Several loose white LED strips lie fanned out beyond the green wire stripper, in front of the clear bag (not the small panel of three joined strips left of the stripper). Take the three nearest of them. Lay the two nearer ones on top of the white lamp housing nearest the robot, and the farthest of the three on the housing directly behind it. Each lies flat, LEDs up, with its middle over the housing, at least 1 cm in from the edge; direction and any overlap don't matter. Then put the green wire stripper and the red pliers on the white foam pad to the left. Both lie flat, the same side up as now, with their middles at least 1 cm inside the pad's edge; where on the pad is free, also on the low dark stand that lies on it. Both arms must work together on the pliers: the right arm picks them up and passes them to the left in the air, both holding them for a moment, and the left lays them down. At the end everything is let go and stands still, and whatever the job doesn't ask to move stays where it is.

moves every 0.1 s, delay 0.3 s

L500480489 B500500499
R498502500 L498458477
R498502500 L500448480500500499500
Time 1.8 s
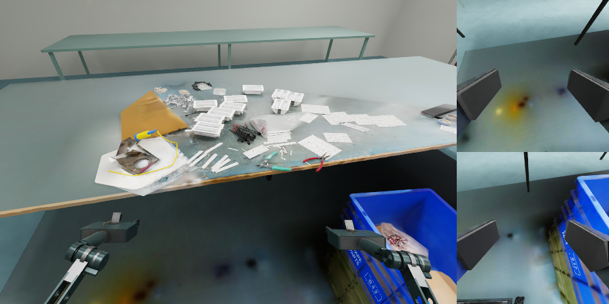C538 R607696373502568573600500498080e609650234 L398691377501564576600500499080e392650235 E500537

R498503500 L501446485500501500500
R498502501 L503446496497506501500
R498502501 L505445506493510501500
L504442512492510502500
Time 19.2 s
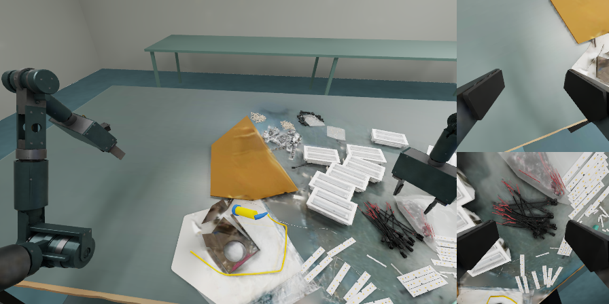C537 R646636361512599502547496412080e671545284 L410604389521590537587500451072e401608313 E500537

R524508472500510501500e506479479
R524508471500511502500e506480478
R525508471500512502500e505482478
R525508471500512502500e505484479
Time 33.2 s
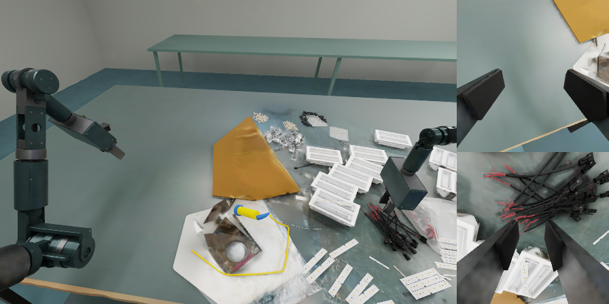C537 R647653365504600501481502402030e650527299 L410605389521590537587500451072e401608313 E500537

R527518440500500504500e532504456
R512512463500501503500e518504472
R505504486e507502490
R501501498
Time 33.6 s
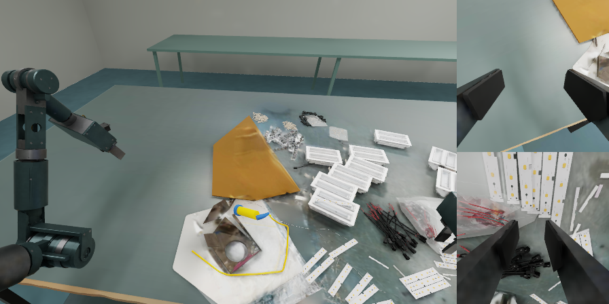C537 R669662335501600501483501402030e668526280 L411605389521590537587500451072e402608313 E500537

hold
hold
hold
R495501502
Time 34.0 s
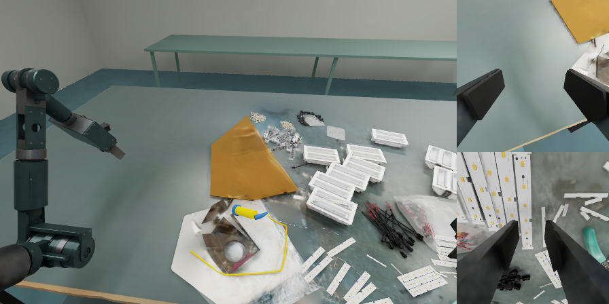C537 R670664330500600499482499402030e672526275 L410605389521590537587500451072e401608313 E500537

R492502504
R492503504500499500500
R494502502
R494502502
R494502503
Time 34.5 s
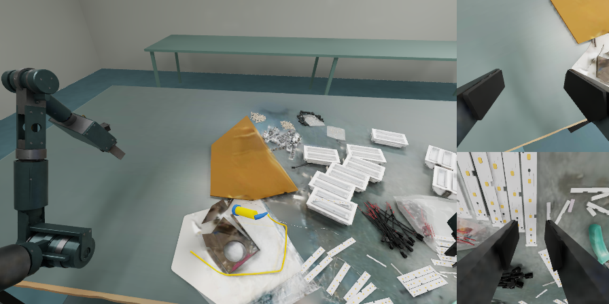C537 R669664332500600500483500402030e671526276 L410605389521590537587500451072e401608313 E500537

R494502503
R495502502
R495502502
R496501501
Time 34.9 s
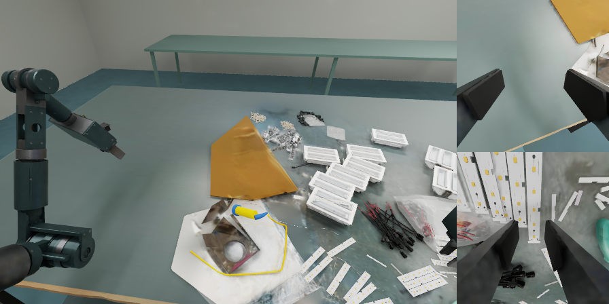C537 R667665333501600501483501402030e670526278 L410605389521590537587500451072e401608313 E500537

R497501501
R497501502500499500500
R496501502
R496501502
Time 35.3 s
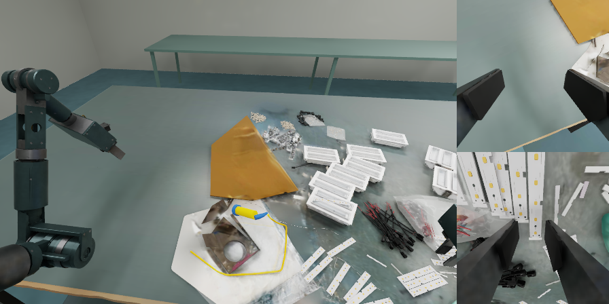C537 R665665334501600500483501402030e669526280 L410605389521590537587500451072e401608313 E500537

R496501501
R497502501
R496502502
R496501502
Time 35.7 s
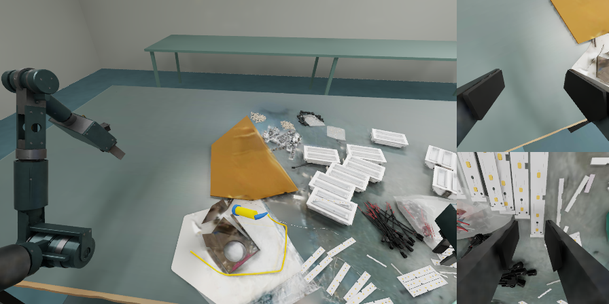C537 R663666335501600501484501401030e668527281 L410605389521590537587500451072e401608313 E500537

R498500501
R500502500
R499504500
R499503500
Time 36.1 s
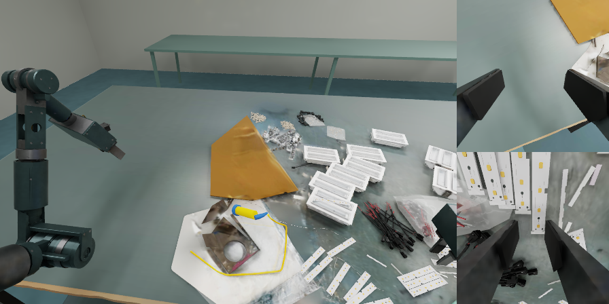C537 R662666335501600500484501401030e668527282 L410605389521590537587500451072e401608313 E500537

hold
hold
hold
hold
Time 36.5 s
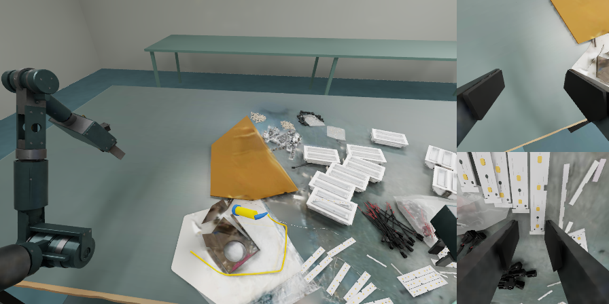C537 R661667335500600500484500401030e667527282 L410605389521590537587500451072e401608313 E500537

R500501499
R500502497
R500502496
R500503498
R500504500
R500504500
R500503500
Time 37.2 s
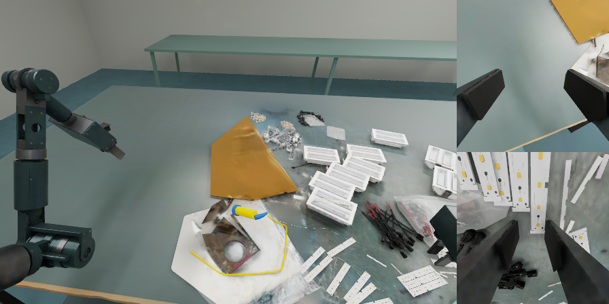C537 R661668335500600501484501401030e667528283 L410605389521590537587500451072e401608313 E500537

R500503500
hold
hold
hold
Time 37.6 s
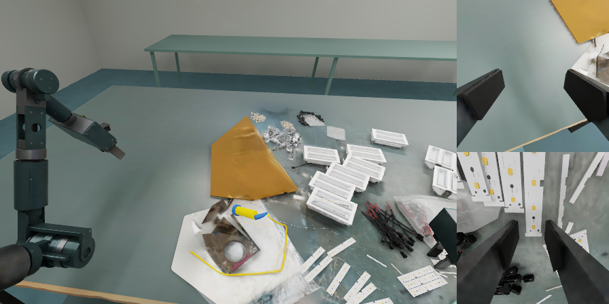C537 R661670334500600500484500401030e668528283 L410605389521590537587500451072e401608313 E500537

hold
R500499500
hold
R500500500500500501495
R500500500500500501495
R500500500500500500492
R500500500500500500492
R500500500500500500492
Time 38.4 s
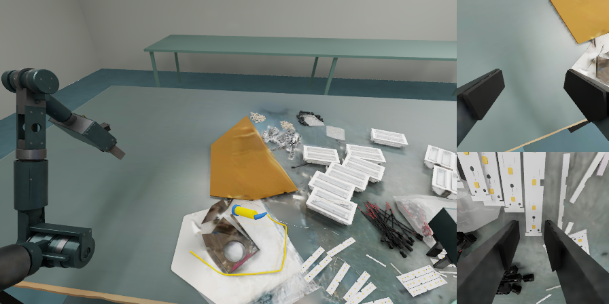C537 R660670334499600500484500401027e668529283 L410605389521590537587500451072e401608313 E500537

R500500500500500500492
R500499501500500500492
R500500501500500500493
R499500500500500500494
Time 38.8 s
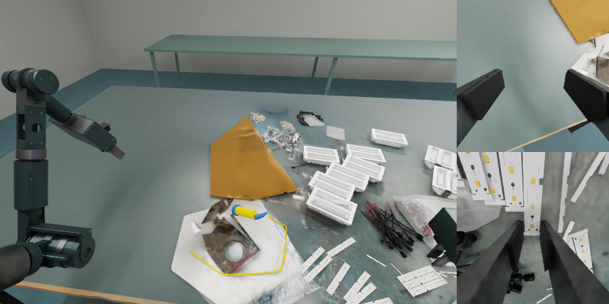C537 R660670334499600500484500401016e668529283 L410605389521590537587500451072e401608313 E500537

R499500500500500500495
R500500501500500500495
R500492501500500500506
R500484500
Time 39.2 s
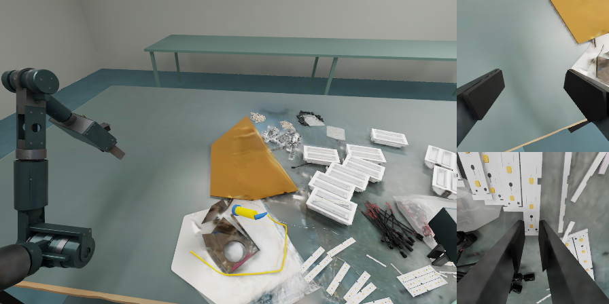C537 R660670334499600500484500401015e668528283 L410605389521590537587500451072e401608313 E500537

R496472504
R492462508
R494477506
R499494503
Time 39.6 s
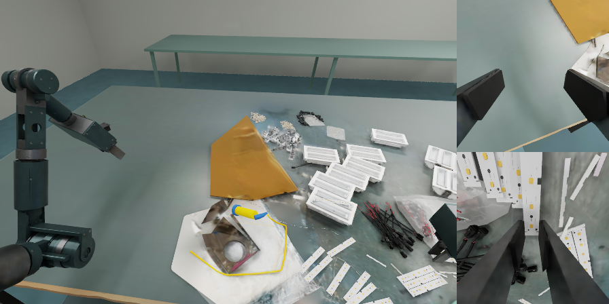C537 R660663335499600500483500401015e668526281 L410605389521590537587500451072e401608313 E500537

hold
hold
hold
hold
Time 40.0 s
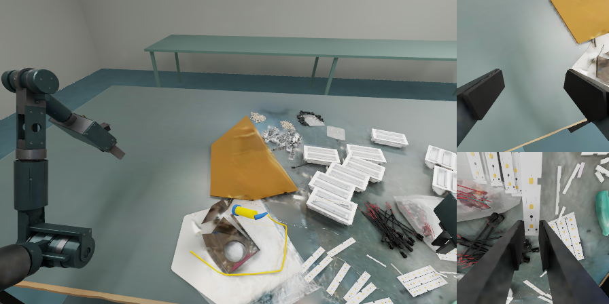C537 R659657337499600502483501401016e666521281 L410605389521590537587500451072e401608313 E500537

R497498508e495500507
R487493528500501497500e483498523
R470489550500501495500e468498541
R446487567502501496500e452501553
R420490571502501497500e440506558
R397497564501500500500e432514556
R383503551500499502500e428519549
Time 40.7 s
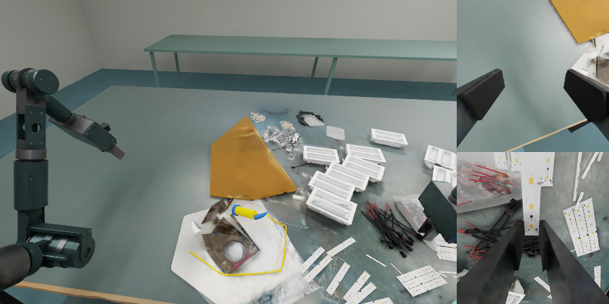C537 R647653355505600502480502402016e653522293 L410605389521590537587499451072e401608313 E500537

R386506532499500503500e434521537
R403507516499500504500e447518525
R438505506499499503500e466512514
R476502501e487505505
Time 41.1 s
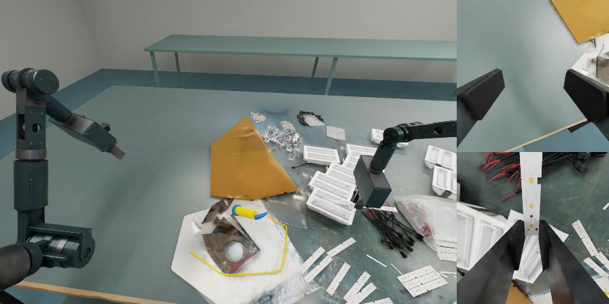C537 R601653378503600501479502402016e629527313 L410605389521590537587499452072e401608312 E500537

R497501501
hold
hold
hold
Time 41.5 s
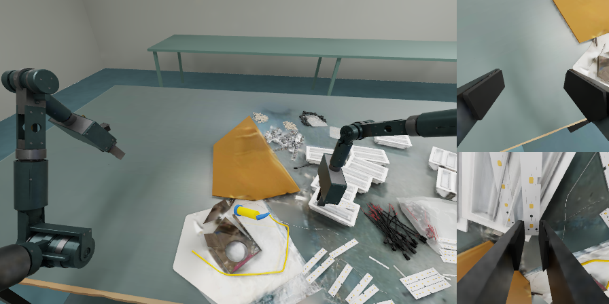C537 R583654379499600500480500402016e617531318 L410605389521590537587499451072e401608313 E500537

hold
R500505500
R500510499
R500511499
R500506499
R500504499
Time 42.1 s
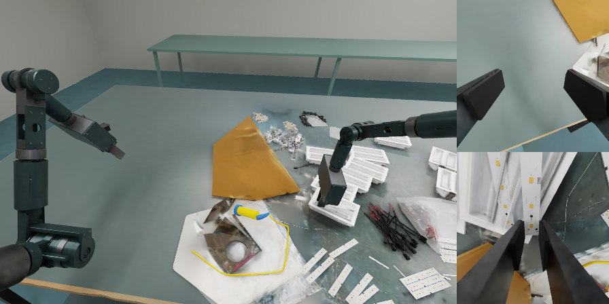C537 R584656379499600500480499402016e617532319 L410605389521590537587499451072e401608313 E500537

R501505500
R501503500500500500514
R500500500500500500510
hold
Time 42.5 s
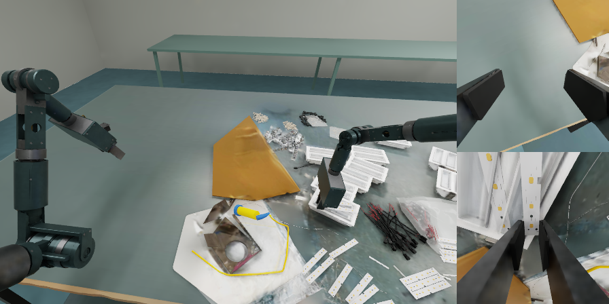C537 R584659378499600500479499402016e617534319 L410605389521590537587499451072e401608313 E500537

hold
hold
hold
R500494500
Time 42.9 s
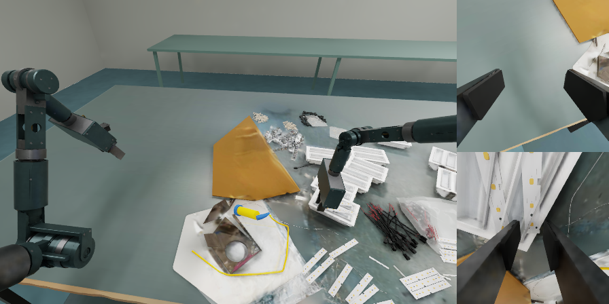C537 R584659378499600500479499402026e617533319 L410605389521590537587499451072e401608313 E500537

R500488500
R500480500500500500495
R500473500500500500495
R500483501501500500493
R500495501501500500494
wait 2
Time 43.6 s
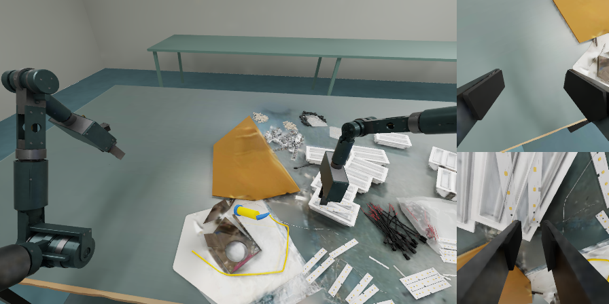C537 R585649380500600501480501402019e618529318 L410605389521590537587499451072e401608313 E500537

hold
R510500501e505500499
R537500501500500499500e520498494
R570500499501500498500e538495487
R598501492502501498500e553493477
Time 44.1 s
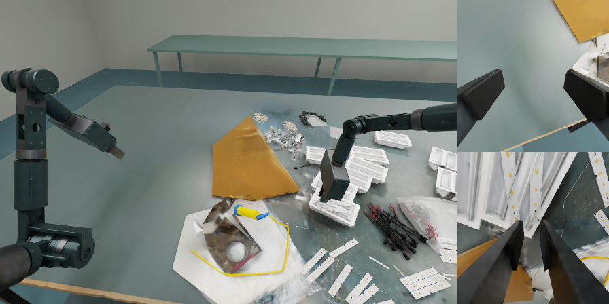C537 R585649380500600501480501402018e621528316 L410605389521590537587499451072e401608313 E500537

R615504479502501498500e563494468
R623508463e568497458
R616513447499500500500e565501451
R605517436e561505447
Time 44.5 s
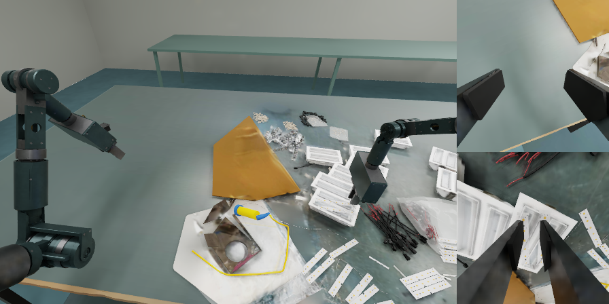C537 R624651375502600503480503402018e639527307 L410605389521590537587499451072e401608313 E500537

R587520431498501502500e552507446
R565520435498501503500e541509451
R543518447e529507460
R522511468500500502500e516504476
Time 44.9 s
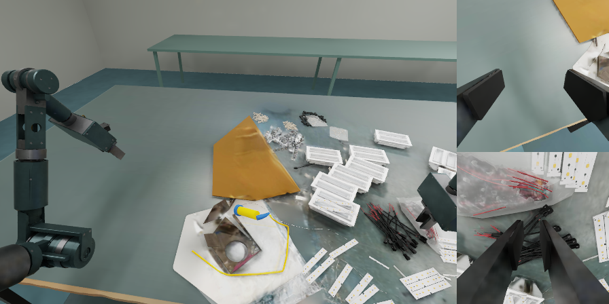C537 R669658350502600501482502402018e663527287 L410605389521590537587500451072e402608313 E500537

R508504487e506502490
R502500498
hold
hold
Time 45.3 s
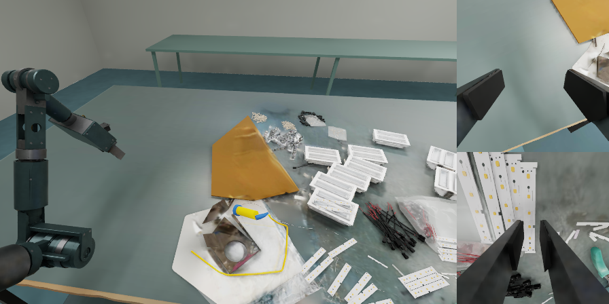C537 R682664332500600500481500402018e673530274 L411605389521590537587499451072e401608313 E500537

hold
R500502501500500500495
R500505501499500499495
R500505501499500499494
R500504501500500500494
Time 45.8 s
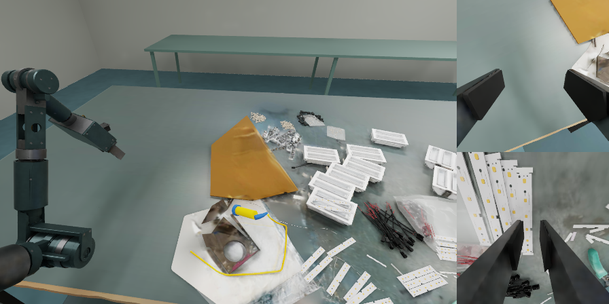C537 R682663333500600500481500402015e673530275 L410605389521590537587499451072e401608313 E500537

R500504501500500500495
R500504501500500500495
R500504501
R500504501
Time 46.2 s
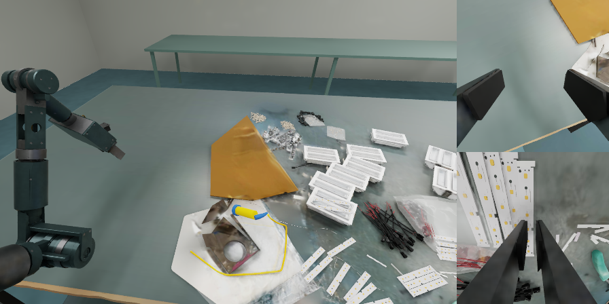C537 R681666333500600499482499402005e672531276 L410605389521590537587499451072e401608313 E500537

R500504501
R500504500
R500504500
R499504500
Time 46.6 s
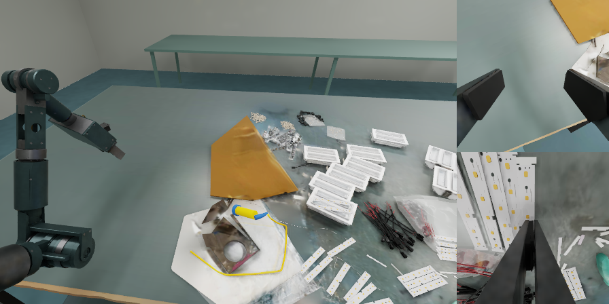C537 R682667334500600499481500402000e672532277 L410605389521590537587499451072e401608313 E500537

R499503500
R500502500
R500502500
hold
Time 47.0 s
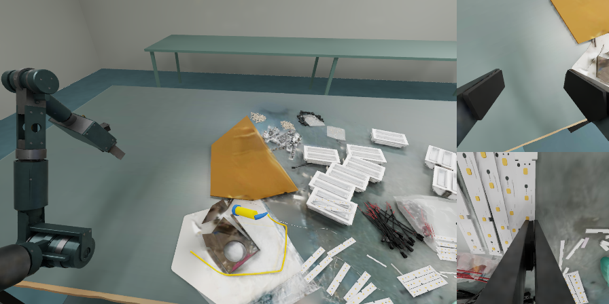C537 R681669334500600499482499402000e672533278 L410605389521590537587499451072e401608313 E500537

hold
hold
hold
R500501500
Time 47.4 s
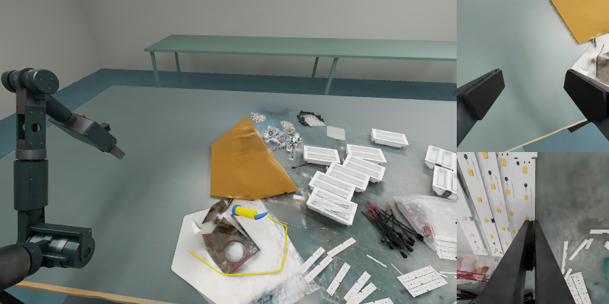C537 R682669335500600500480500402000e672533278 L410605389521590537587499451072e401608313 E500537

R500502501
R500500500
R500500500
hold
R500499500
R500498500
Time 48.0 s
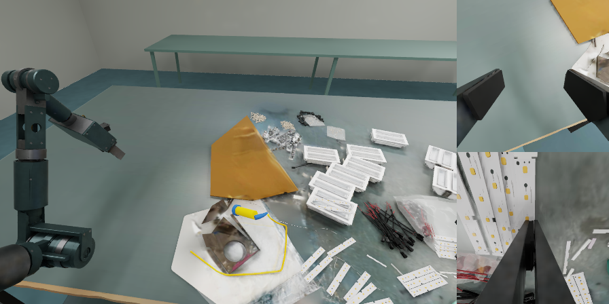C537 R682669335500600501481501402000e672533278 L410605389521590537587499451072e401608313 E500537

hold
R500500500
R499501500
R499501496
R499500492
R498500491
R498500493
R499500493
R500500495
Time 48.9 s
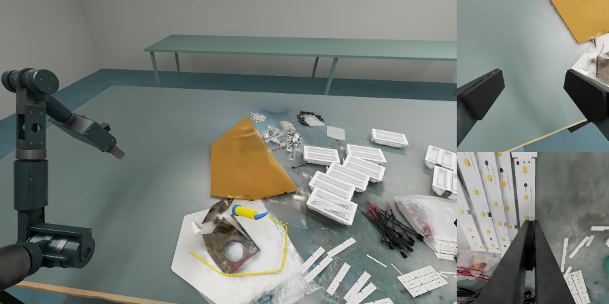C537 R680669334500600501482501402000e672532277 L410605389521590537587499451072e401608313 E500537

R500500497
R499500497
R499496498
R500492499
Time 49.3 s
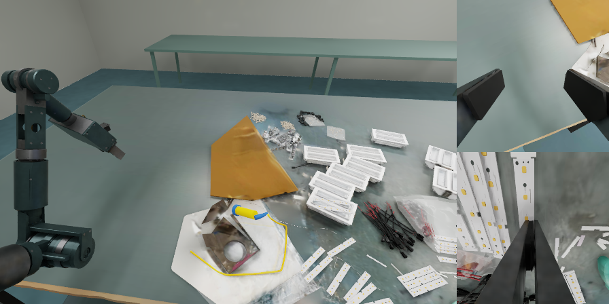C537 R680669332500600501482501402000e673531276 L410605389521590537587499451072e401608313 E500537

R498488502500500500530
R497485505500500500530
R498491503500500500511
R499498501
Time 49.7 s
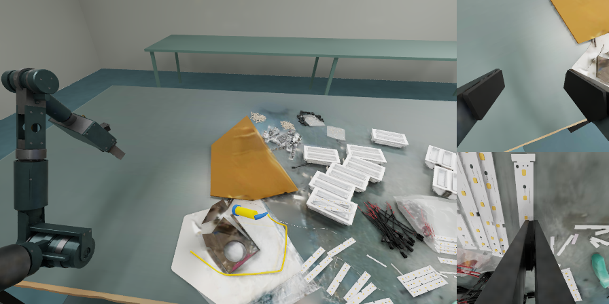C537 R680666331500600501482501402018e673530275 L410605389521590537587499451072e401608313 E500537

hold
hold
hold
R504502501
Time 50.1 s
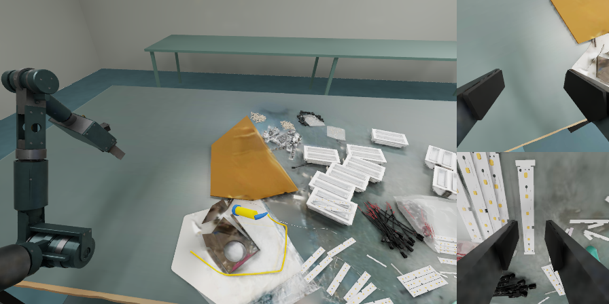C537 R679664331500600501481500402031e673529274 L410605389521590537587499451072e401608313 E500537

R507503501
R506503500
R506503500
R506503500
R503502500
R503502500501499500500
